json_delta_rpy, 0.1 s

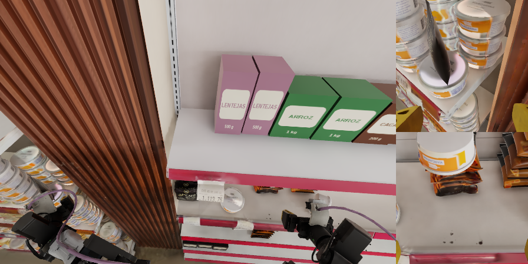R 188 -354 211, 82 0 -57, 0 -100 0, 94. L 171 602 162, 69 63 -36, 67 -74 -4, 67. Camera -56 29 852, 71 3 -71, 6 -100 3

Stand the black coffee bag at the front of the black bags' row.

{"left": {"position": {"x": -2.4, "y": 5.4, "z": -5.5}, "rotation": {"roll": 0.1, "pitch": -0.9, "yaw": 0.8}, "grip": 0.70}}
